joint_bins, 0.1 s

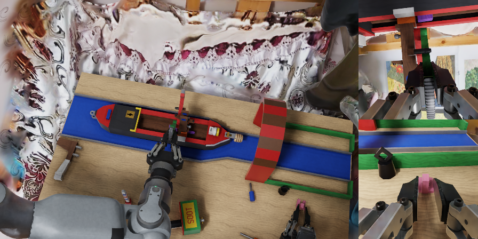R joints -105 64 13 124 20 0 43, 350 -264 155, 89 -26 -39, -27 -96 2, 20. L joints -14 -47 89 -121 100 19 71, 528 89 249, 93 -14 -35, 16 99 3, 10. Camera 106 59 1290, 40 1 -92, 3 -100 0

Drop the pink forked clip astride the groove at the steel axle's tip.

128 128 128 128 127 128 129 0 128 128 128 128 128 128 128 0
